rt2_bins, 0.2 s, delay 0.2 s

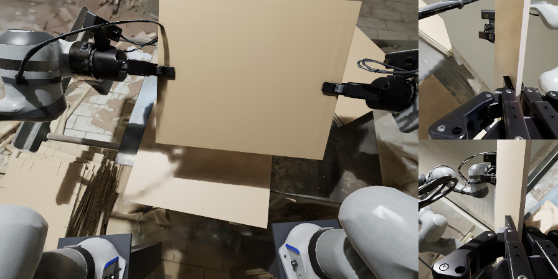R 364 -306 264, 18 98 1, 62 -10 -78, 6. L 427 63 258, -18 -98 0, -60 11 79, 6. Camera 76 2 676, 38 -5 -92, -6 -100 3

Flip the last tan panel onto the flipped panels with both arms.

0 128 128 128 137 171 130 254 127 128 128 136 171 129 255
